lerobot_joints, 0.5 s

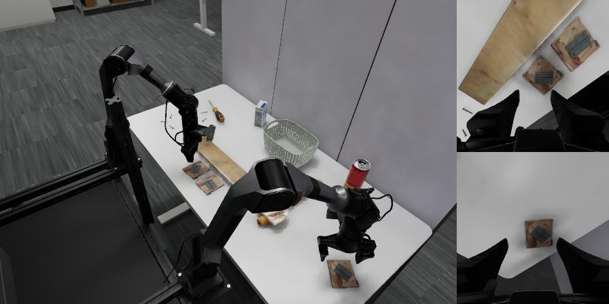R joints -28 112 -76 -1 57 -78, 332 -482 67, 1 -2 -100, 77 -64 2, 90. L joints -41 96 -50 2 48 6, 209 127 66, -1 1 -100, -70 -71 0, 58. Camera -171 -643 840, 43 61 -67, 82 -58 1
{"right_j1.pos": -27.9, "right_j2.pos": 112.1, "right_j3.pos": -76.3, "right_j4.pos": -1.2, "right_j5.pos": 56.8, "right_j6.pos": -78.2, "right_grip.pos": 90, "left_j1.pos": -40.8, "left_j2.pos": 96.1, "left_j3.pos": -50.3, "left_j4.pos": 1.8, "left_j5.pos": 48.1, "left_j6.pos": 5.8, "left_grip.pos": 58}

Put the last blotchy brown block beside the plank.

{"right_j1.pos": -30.3, "right_j2.pos": 115.3, "right_j3.pos": -80.8, "right_j4.pos": -0.3, "right_j5.pos": 58.6, "right_j6.pos": -80.8, "right_grip.pos": 90, "left_j1.pos": -44.8, "left_j2.pos": 98.3, "left_j3.pos": -52.2, "left_j4.pos": 1.7, "left_j5.pos": 46.7, "left_j6.pos": 1.8, "left_grip.pos": 57}
